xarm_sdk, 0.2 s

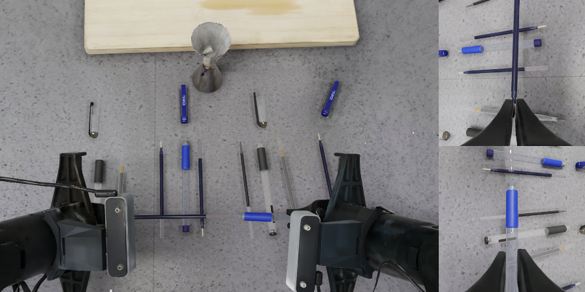R 271 -125 71, 32 46 -83, 94 -5 34, 9. L 276 82 64, 34 -49 -80, -92 -2 -38, 1. Camera 154 5 718, 30 -6 -95, -2 -100 6
right.set_servo_cartesian([270.9, -125.0, 70.9, 157.4, -26.5, 97.8])
right.set_gripper_position(77)
left.set_servo_cartesian([276.2, 81.8, 63.8, -154.6, -27.4, -101.2])
left.set_gripper_position(10)

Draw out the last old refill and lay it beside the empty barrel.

right.set_servo_cartesian([278.6, -140.4, 65.0, 161.9, -29.5, 82.2])
right.set_gripper_position(0)
left.set_servo_cartesian([269.1, 83.8, 56.2, -156.8, -27.7, -100.6])
left.set_gripper_position(0)
